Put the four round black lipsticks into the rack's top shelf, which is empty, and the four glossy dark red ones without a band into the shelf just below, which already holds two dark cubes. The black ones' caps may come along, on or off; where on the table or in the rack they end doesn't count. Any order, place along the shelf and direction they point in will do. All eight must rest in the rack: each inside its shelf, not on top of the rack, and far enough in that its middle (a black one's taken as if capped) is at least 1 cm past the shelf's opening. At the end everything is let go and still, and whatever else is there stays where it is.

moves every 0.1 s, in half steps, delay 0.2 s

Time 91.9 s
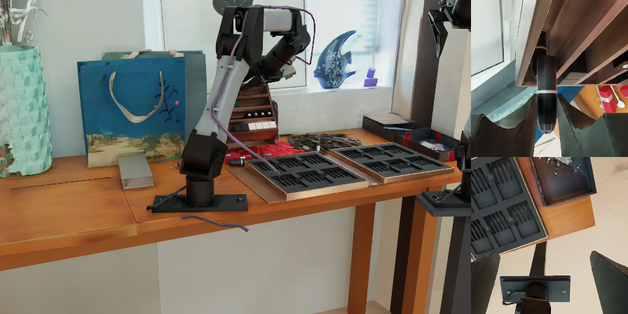C518 R645536580498587549600501503087 L505564610443568547548573452017

L493508520
L493506516
L493506516
L493508518
L493508518
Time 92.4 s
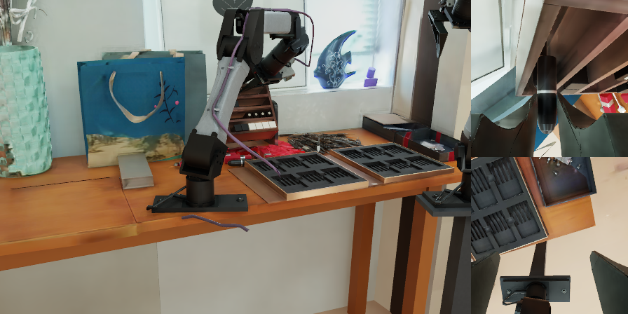C518 R645536580498587549600501503087 L504566612443568547548573452017

L493506514
L494502510
L496500508502500504514
L496500508502500504510
L494500506502500504505
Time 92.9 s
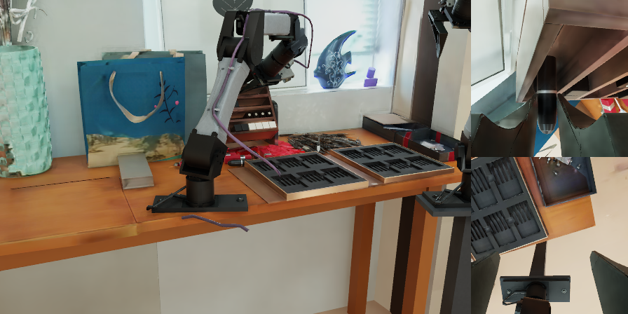C518 R645536580498587549600501503087 L504567614443568547547574452021

L494500506
L494500504
L494500502
L494502502
L494502502
